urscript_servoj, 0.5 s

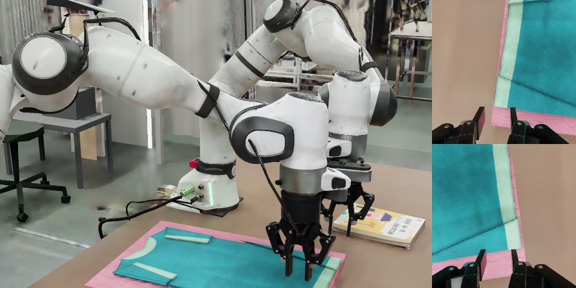R joints -94 -37 128 -97 29 118 -61, 486 -85 180, 3 -4 -100, 100 -5 4, 38. L joints 22 41 -68 -109 41 123 17, 504 137 181, 0 -12 -99, -98 -20 3, 37. Camera 819 -1105 776, -43 85 -30, 89 45 0
servoj([-1.6432, -0.6385, 2.2311, -1.7008, 0.5081, 2.0519, -1.0616]) # right
rq_move(146) # right
servoj([0.3778, 0.7104, -1.1833, -1.8977, 0.7080, 2.1412, 0.2902]) # left
rq_move(147) # left

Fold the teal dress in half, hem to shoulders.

servoj([-1.7703, -0.6628, 2.3172, -1.6344, 0.5948, 2.0547, -1.2213]) # right
rq_move(147) # right
servoj([0.3641, 0.7355, -1.1824, -1.8881, 0.7385, 2.1419, 0.3692]) # left
rq_move(146) # left
